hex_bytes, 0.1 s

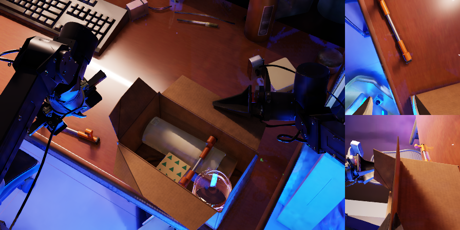R 83 740 469, -99 8 10, 9 98 17, 3. L -206 706 425, -14 97 22, 73 -5 69, 40. Camera 874, -1 86 52, 100 2 0

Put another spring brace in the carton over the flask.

800800800800800800FFF8048438A983C7E37448A6
